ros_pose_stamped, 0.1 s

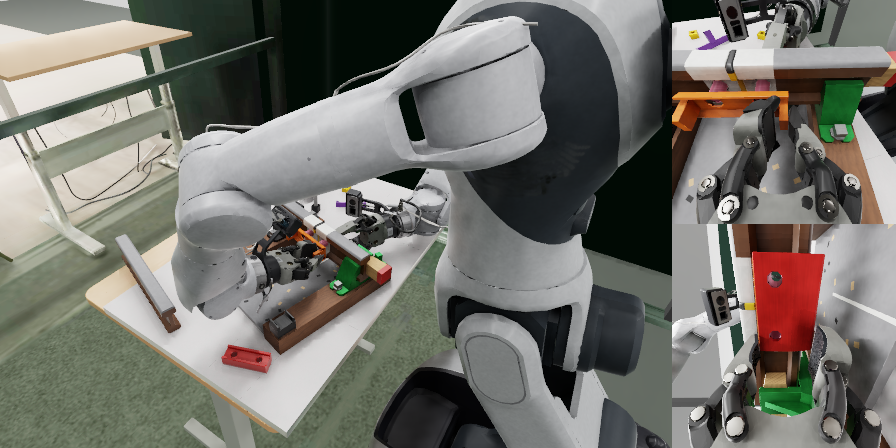R 298 24 81, 52 85 -3, 1 -4 -100, 53. L 303 102 91, -26 -93 -26, -96 26 1, 8. Camera -114 660 698, 44 -67 -60, -83 -55 0
right_pose: {position: {x: 0.2983, y: 0.0240, z: 0.0814}, orientation: {x: -0.693, y: 0.181, z: -0.199, w: 0.668}}
right_gripper: {position: 0.0530}
left_pose: {position: {x: 0.3030, y: 0.1025, z: 0.0914}, orientation: {x: 0.483, y: -0.630, z: 0.367, w: 0.485}}
left_gripper: {position: 0.0078}

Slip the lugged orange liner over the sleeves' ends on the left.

right_pose: {position: {x: 0.2991, y: 0.0257, z: 0.0825}, orientation: {x: -0.693, y: 0.181, z: -0.199, w: 0.669}}
right_gripper: {position: 0.0125}
left_pose: {position: {x: 0.3025, y: 0.1009, z: 0.0905}, orientation: {x: 0.483, y: -0.630, z: 0.368, w: 0.484}}
left_gripper: {position: 0.0000}
